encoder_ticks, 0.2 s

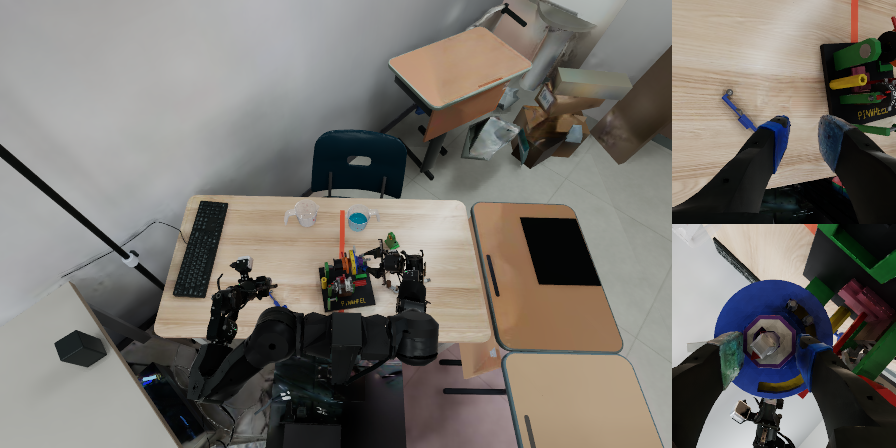R joints 33 10 9 30 74 -18 -76, 347 -68 107, 24 86 -46, -74 -14 -65, 32. L joints 43 -46 -33 118 -78 -2 54, 219 242 209, 56 -34 -75, -1 -91 41, 19. Camera -172 31 1268, 50 0 -87, 3 -100 2
2421,2156,2156,2390,2892,1842,1183,32,2536,1521,1673,3392,1159,2030,2658,19

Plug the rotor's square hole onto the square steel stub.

2438,2160,2157,2340,2894,1873,1190,0,2536,1521,1673,3392,1159,2030,2658,19
